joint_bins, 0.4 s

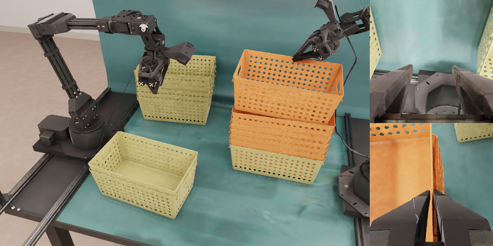R joints -55 -29 23 47 69 -58, 163 -185 356, -5 79 -61, 99 -2 -11, 2. L joints -1 -17 12 8 94 -2, 28 199 278, 12 0 -99, -99 -3 -12, 37. Camera -789 -166 807, 75 26 -60, 30 -95 -4

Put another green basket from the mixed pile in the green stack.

128 128 148 136 113 112 0 95 133 130 126 124 101 151
